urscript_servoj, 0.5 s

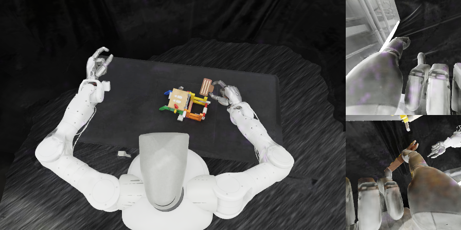R joints 49 -58 13 77 -65 -31 27, 535 -232 186, 42 79 -46, -90 27 -36, 37, tips -47 -73 200, -46 -121 201, -24 -78 98, -3 -82 92, 18 -87 80. L joints 82 -62 -6 80 -4 -18 24, 630 297 384, 60 -79 15, 80 57 -19, 32, tips -46 73 197, -45 112 197, -25 75 101, -5 78 96, 15 80 86. Camera 42 -27 1288, 30 1 -96, 2 -100 -1
servoj([0.8495, -1.0075, 0.2229, 1.3408, -1.1318, -0.5379, 0.4773]) # right
rq_move(154) # right
set_thumb([-0.047, -0.073, 0.200]) # right
set_index([-0.046, -0.121, 0.201]) # right
set_middle([-0.024, -0.078, 0.098]) # right
set_ring([-0.003, -0.082, 0.092]) # right
set_little([0.018, -0.087, 0.080]) # right
servoj([1.4383, -1.0880, -0.1029, 1.3963, -0.0630, -0.3183, 0.4109]) # left
rq_move(169) # left
set_thumb([-0.046, 0.073, 0.197]) # left
set_index([-0.045, 0.112, 0.197]) # left
set_middle([-0.025, 0.075, 0.101]) # left
set_ring([-0.005, 0.078, 0.096]) # left
set_little([0.015, 0.080, 0.086]) # left

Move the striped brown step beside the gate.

servoj([0.7650, -1.0323, 0.2826, 1.3330, -1.1340, -0.5011, 0.4839]) # right
rq_move(255) # right
rq_move(164) # left
set_thumb([-0.045, 0.073, 0.197]) # left
set_little([0.015, 0.081, 0.086]) # left
